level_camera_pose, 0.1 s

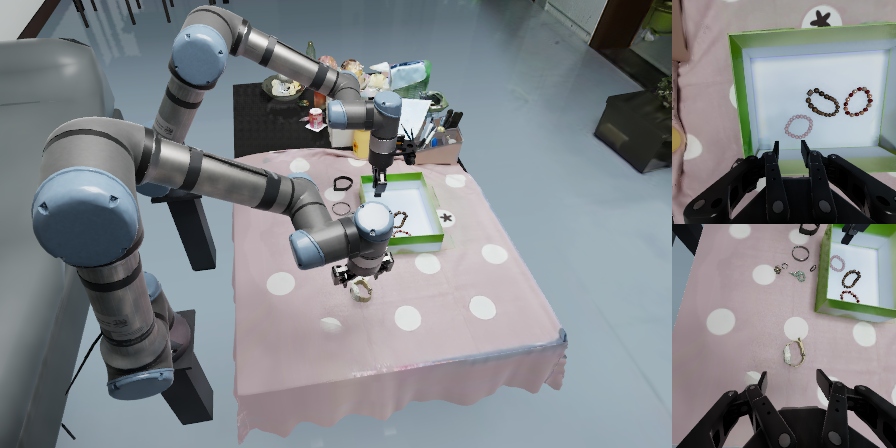R 58 878 647, -4 96 27, 96 -4 27, 76. L 128 922 1024, -3 100 2, 5 2 -100, 38. Camera 996, 0 72 69, 100 0 0
R514719412496596527596496527076 L532730506497600502505502400038

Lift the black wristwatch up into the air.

L523718519491599506479504402024
